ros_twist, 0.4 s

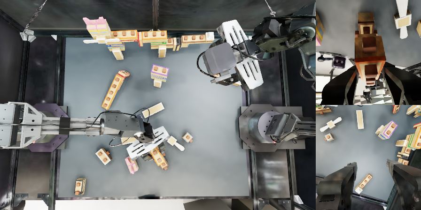R 145 -150 374, -7 39 -92, 92 39 9, 48. L -106 -9 114, -43 -25 -87, 52 -85 -1, 31. Camera 0 0 850, 11 -2 -99, 0 -100 2

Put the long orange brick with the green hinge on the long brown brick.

right_twist: {linear: {x: 0.000, y: 0.000, z: 0.000}, angular: {x: 0.00, y: 0.00, z: 0.00}}
right_gripper: {position: 0.049}
left_twist: {linear: {x: -0.006, y: 0.001, z: -0.018}, angular: {x: 0.02, y: -0.01, z: -0.03}}
left_gripper: {position: 0.000}
